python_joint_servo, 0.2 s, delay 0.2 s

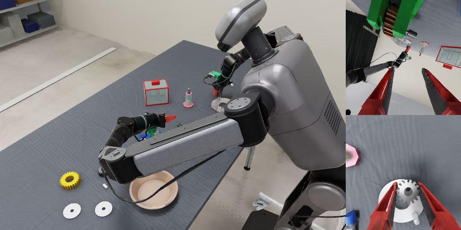R joints 11 109 -46 -49 -79 89, 335 -386 54, 30 -14 -94, -30 -95 5, 42. L joints -16 138 -80 -54 39 -110, 379 48 164, -20 -93 -32, 95 -10 -30, 55. Camera -140 808 906, 42 -66 -63, -84 -54 0
right.servo_j([0.196, 1.910, -0.797, -0.859, -1.374, 1.552])
right.gripper.move(0.042)
left.servo_j([-0.283, 2.415, -1.404, -0.951, 0.675, -1.915])
left.gripper.move(0.055)

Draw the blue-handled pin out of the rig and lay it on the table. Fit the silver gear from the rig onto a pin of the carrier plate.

right.servo_j([0.190, 1.906, -0.796, -0.874, -1.375, 1.558])
right.gripper.move(0.000)
left.gripper.move(0.056)
